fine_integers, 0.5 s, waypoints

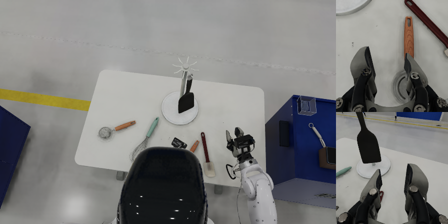R 465 -264 263, 93 36 -9, 36 -93 -1, 38. L 413 -52 76, 71 -36 -61, -47 -88 -2, 48. Camera 78 -8 1292, 41 3 -91, 7 -100 0
46485,-26388,26296,-21122,-3859,-19287,3757,41251,-5236,7605,25697,-6545,12812,4820

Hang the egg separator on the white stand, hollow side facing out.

46241,-28698,25673,-22146,-3902,-18661,3850,40727,-9220,6240,26029,-6982,11575,4778
